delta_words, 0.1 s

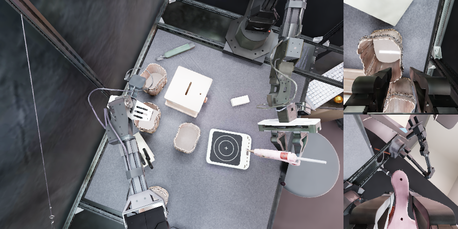R 335 608 4, 22 32 -92, 60 -79 -14, 22. L -139 795 183, 6 98 17, -95 0 31, 32. Camera 914, 0 98 21, 100 0 0

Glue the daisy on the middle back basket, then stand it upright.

R right 0 tipaway 0 close 22 L left 1 down 35 near 2 tipaway 0 open 1
